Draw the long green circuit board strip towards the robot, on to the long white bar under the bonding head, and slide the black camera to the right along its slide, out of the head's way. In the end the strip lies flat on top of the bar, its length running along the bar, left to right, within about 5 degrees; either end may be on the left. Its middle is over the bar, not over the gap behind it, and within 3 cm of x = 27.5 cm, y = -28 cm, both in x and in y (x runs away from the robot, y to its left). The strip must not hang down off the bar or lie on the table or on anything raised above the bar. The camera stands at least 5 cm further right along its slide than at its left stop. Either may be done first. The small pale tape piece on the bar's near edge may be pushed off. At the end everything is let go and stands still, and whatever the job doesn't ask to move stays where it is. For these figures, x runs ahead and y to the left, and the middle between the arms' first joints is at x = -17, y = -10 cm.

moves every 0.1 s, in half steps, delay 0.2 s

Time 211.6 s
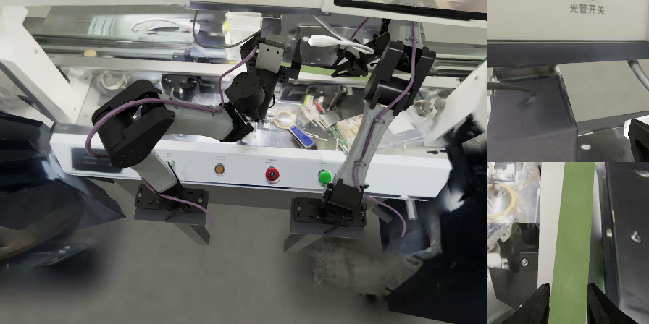C567 R568674404438578509508494600026 L519621379532470590594498466090

R489502489500484498490
R489502487498488498490
R489502485498490498490
R491502485498492498490
R491502487498492498490
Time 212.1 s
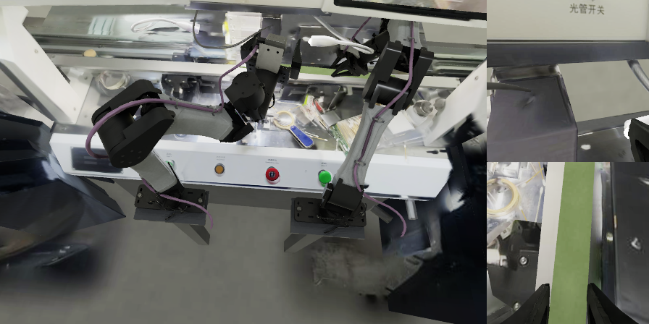C567 R568674405438578508502491600026 L519621379532470590594498466090

R491502487498492498490
R491502489496494498490
R493502490
R498502492
R500502494
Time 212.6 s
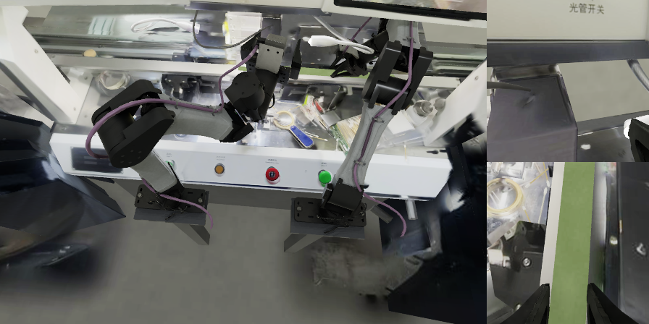C567 R567674404438578506499491600026 L519621379532470590594498466090

R502502496
R502502496
hold
hold
hold
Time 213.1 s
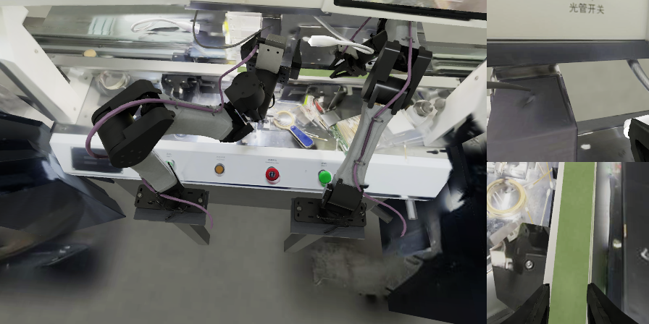C567 R566674403438578505497491600026 L519621379532470590594498466090

hold
R502500500498504502515 L488502495
R504498500498504502515 L475504489
R506488504502508508529 L464508472498500500500
R511472513507514516516 L463506456
R521458519511520521516 L467508444500504498500
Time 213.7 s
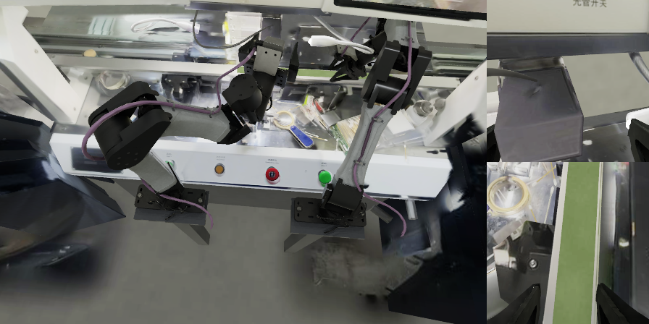C567 R566675402439579503496493600043 L517623378532472590594499466090

R525448522516524527508 L474512439
R545448519516528525500 L479512445498500498500
R555450517515530521500 L481508453
R559454510513528517500 L482500473
R559458508513528515500 L485496491502494500500
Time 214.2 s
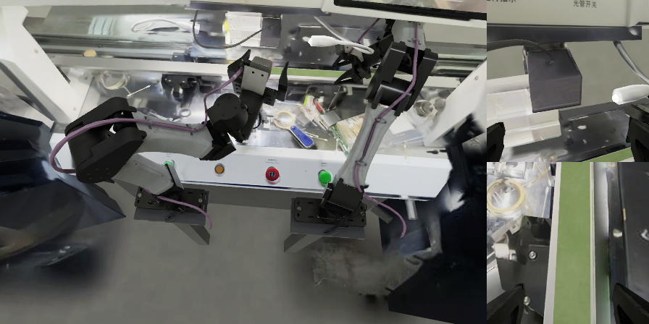C567 R571674402435576509504492600062 L512626366537473589592499461090

R539460512513522513500 L488494501502494500500
R521460513513516511500 L492492502
R505458518513510511500 L492494502
R501458518513510511500 L494498502
R501456518513510511500 L496498502
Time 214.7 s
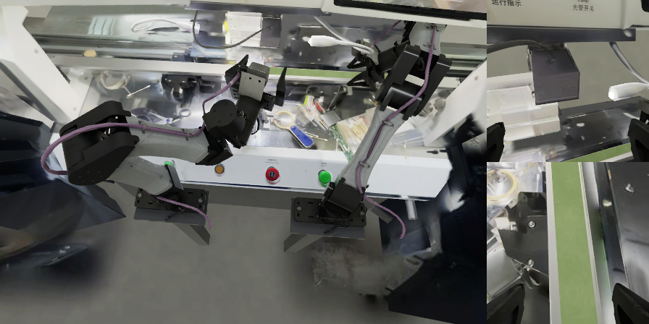C567 R581674401435574516514491599062 L511626363537473589592498461090

R501458518513510511500 L496498500
R501460516511508509500
R499464514510506505500
R500472508506506504500
R500482500
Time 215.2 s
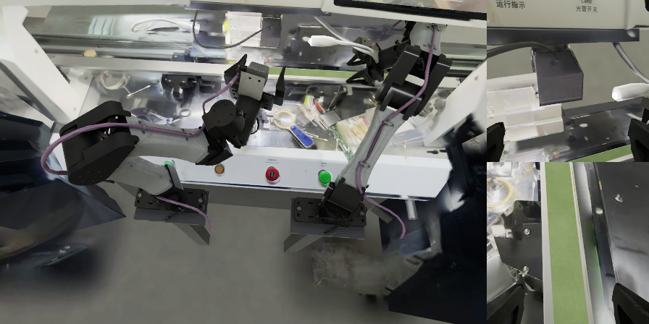C567 R580672402433571519516488598062 L510625363535473589593499463090

R502486498
R502490498
R502498498
R500504498
R500506498
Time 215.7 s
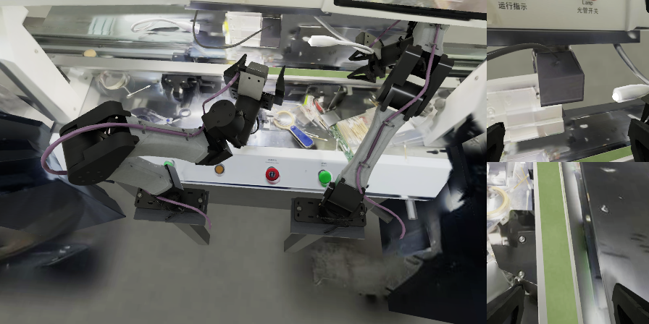C567 R580668403432570523518486597062 L510625363535472589593499463090

R500506498
R500506498
R500506498
R500504498
R500504498
R500504498
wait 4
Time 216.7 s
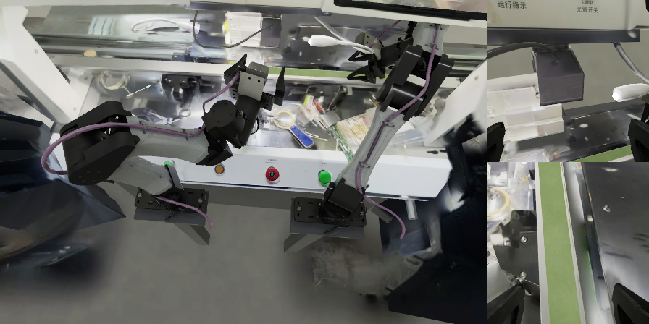C567 R580669403432570522518487597062 L510625363535472589593499463090

hold
hold
hold
hold
hold
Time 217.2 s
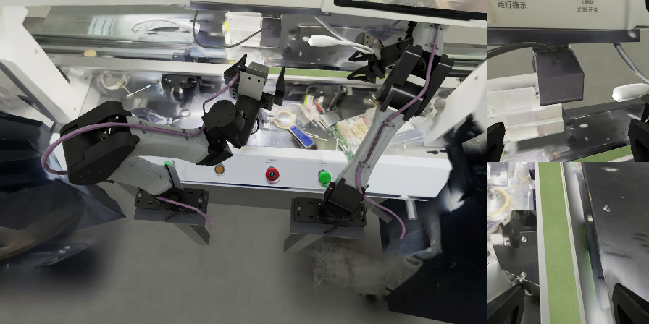C567 R580669403432570522518487597062 L510625363535472589593499463090

hold
hold
hold
hold
hold
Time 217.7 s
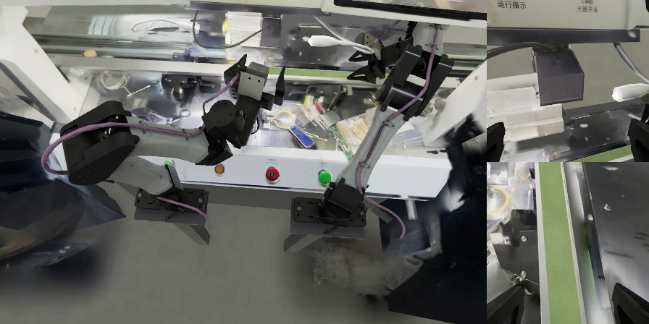C567 R580669403432570522518487597062 L510625363535472589593499463090

done
